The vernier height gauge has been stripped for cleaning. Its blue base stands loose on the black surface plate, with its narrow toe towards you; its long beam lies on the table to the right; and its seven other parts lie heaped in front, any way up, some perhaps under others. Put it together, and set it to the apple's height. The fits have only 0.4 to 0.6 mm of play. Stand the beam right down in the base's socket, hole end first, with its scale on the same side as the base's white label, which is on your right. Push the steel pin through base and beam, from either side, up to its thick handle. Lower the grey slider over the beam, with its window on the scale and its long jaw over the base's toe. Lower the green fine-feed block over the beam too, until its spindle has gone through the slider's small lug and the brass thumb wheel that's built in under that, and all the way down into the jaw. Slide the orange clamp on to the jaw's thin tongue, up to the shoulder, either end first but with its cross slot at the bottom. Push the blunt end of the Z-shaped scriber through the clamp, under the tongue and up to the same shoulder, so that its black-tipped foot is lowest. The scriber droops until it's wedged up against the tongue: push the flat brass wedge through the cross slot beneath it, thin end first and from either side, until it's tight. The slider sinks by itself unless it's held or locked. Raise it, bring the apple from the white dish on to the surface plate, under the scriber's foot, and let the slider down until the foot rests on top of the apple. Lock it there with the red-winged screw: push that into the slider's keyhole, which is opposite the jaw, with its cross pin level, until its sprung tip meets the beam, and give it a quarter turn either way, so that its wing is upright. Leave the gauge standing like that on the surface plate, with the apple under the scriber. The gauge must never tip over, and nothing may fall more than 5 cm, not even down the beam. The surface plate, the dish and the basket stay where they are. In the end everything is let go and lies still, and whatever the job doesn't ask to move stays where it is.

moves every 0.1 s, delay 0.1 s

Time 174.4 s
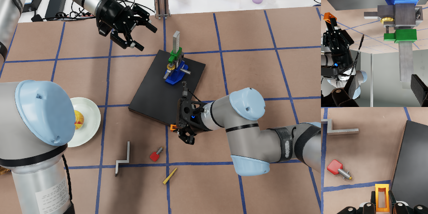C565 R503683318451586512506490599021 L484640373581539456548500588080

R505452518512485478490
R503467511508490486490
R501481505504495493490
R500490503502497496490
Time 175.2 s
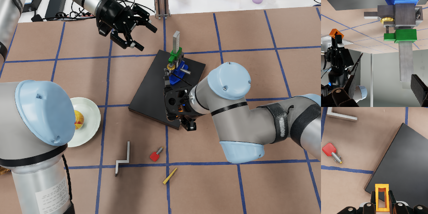C565 R505670323470594517487479597021 L484640373581539456548500588080

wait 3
R500502501501500500490
R500505505502497496490
R501509511505494491490
R502515517508489485490
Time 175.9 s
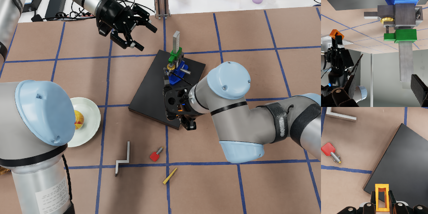C565 R505670324470594517486478596020 L484640373581539456548500588080

R501519526511485479490
R500521533514480473490
R498521539516477468490
R495519543518474463490
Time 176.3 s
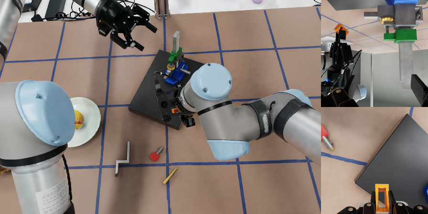C565 R505674330486596524468472591020 L484640373581539456548500588080

R490516544519473460490
R485512544520472458490
R480507542520473457490
R475502538520474457490
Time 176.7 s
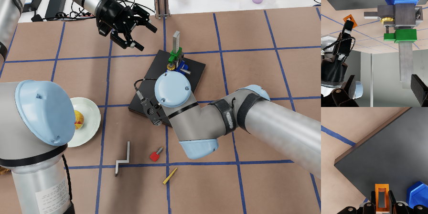C565 R503678340507593537443473578020 L484640373581539456548500588080

R472497532519476458490
R469493525518479461490
R469491518516482464490
R470490512514485469490
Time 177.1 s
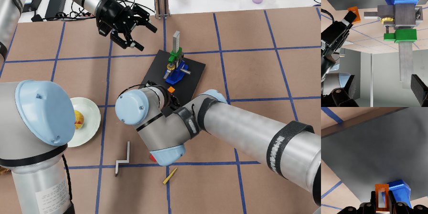C565 R497677348527579555421485560020 L484640373581539456548500588080

R474491507511488474490
R480494504508492481490
R487496502505495488490
R492499501503497493490
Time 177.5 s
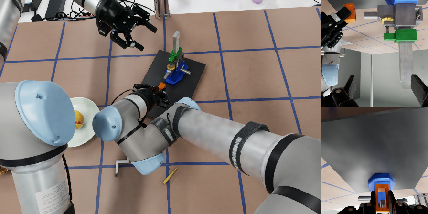C565 R490675350537565566413498550020 L484640373581539456548500588080

R496500500501498496490
R498501500
hold
hold
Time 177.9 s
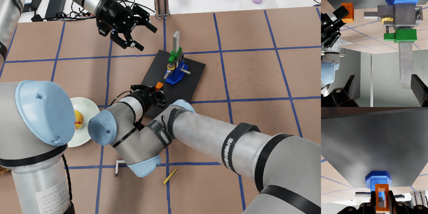C565 R489674350538562568412501548020 L484640373581539456548500588080

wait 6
R502500503
R503500505
R504499507
R505500508
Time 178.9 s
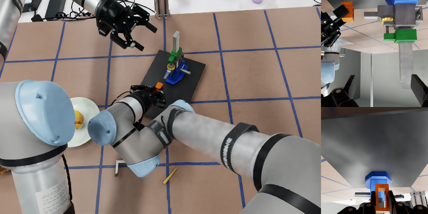C565 R489674351538562568412502548020 L484640373581539456548500588080

R505499508
R505500508
R505500507
R505500507
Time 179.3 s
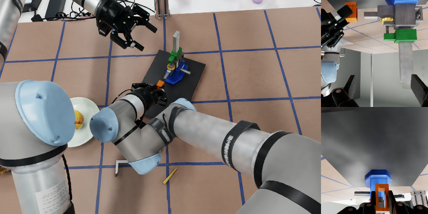C565 R490674353538562568412502548020 L484640373581539456548500588080

R504500506
R504499506
R503500505
R503500504
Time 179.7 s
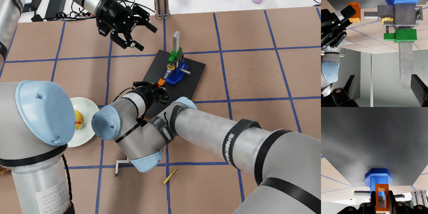C565 R491674354538562568412502548020 L484640373581539456548500588080

R502500503
R502500503
R502500503
R502500503
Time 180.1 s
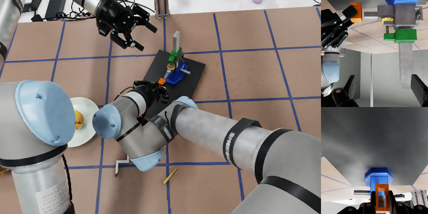C565 R491674355538562568412502548020 L484640373581539456548500588080

R502500502
R502500502
R502500502
R502500503
R502500503
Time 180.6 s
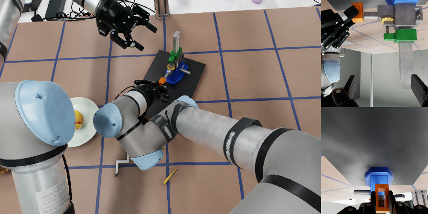C565 R492674355538562568412502548020 L484640373581539456548500588080

R501500503
R501500502
R501500502
R501500502
